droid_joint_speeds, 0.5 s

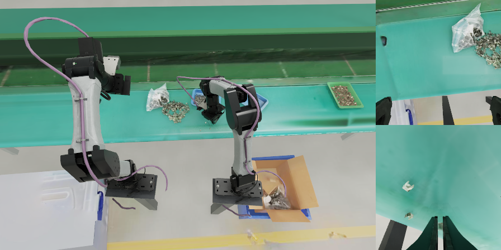R joints 20 121 84 -65 6 -26, 321 -129 24, -17 -17 -97, 73 -69 -1, 4. L joints 13 75 91 -78 5 11, 279 275 307, 48 1 -88, 0 -100 -2, 90. Camera -188 -9 894, 48 1 -87, 5 -100 2

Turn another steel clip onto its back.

[0.01, 0.03, -0.03, 0.06, 0.01, 0.01, 0.98, 0.00, 0.00, 0.00, 0.00, 0.00, 0.00, 0.00]
